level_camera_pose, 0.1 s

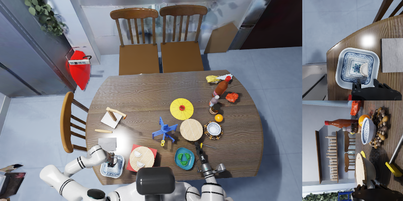R 288 1236 230, -26 11 96, 3 99 -11, 18. L -267 1213 122, 3 100 -1, 0 1 100, 42. Camera 1302, -2 91 41, 100 2 0
R572809307474511596503599489018 L433803281503600499500501600042

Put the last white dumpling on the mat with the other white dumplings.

L432805281503600500499500600042
